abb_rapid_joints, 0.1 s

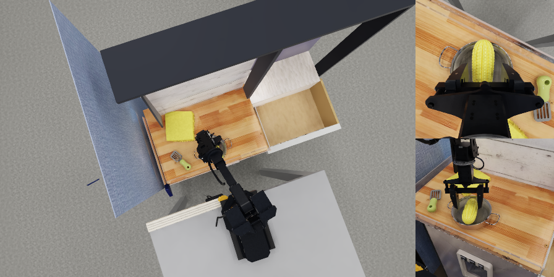R joints 12 11 29 -4 66 -13, 246 41 56, -23 -13 -96, -46 89 -1, 44. Camera 212 78 950, 9 -4 -100, -30 -95 1
MoveAbsJ [12.1,10.6,28.5,-3.5,65.5,-13.0], vmax, fine, tool0;
g_MoveTo 44.4;

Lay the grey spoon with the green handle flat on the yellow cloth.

MoveAbsJ [22.7,5.6,30.5,0.6,60.2,-6.0], vmax, fine, tool0;
g_MoveTo 44.7;
